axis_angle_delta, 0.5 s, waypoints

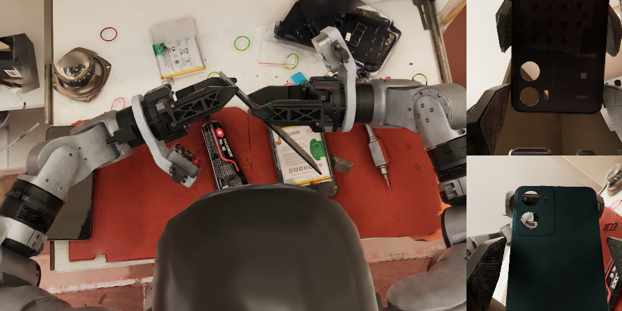R 262 -32 132, 8 100 3, 53 -1 -85, 82. L 280 1 141, 24 -95 18, 51 -3 -86, 74. Camera 44 20 731, 26 -3 -97, -10 -100 0

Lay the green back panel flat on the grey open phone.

right position: 0.0 0.0 -0.2; rotation: -0.73 0.52 -0.44 0.6; gripper: 6.2
left position: 0.0 0.0 -0.1; rotation: 0.78 0.52 0.35 0.3; gripper: 6.7
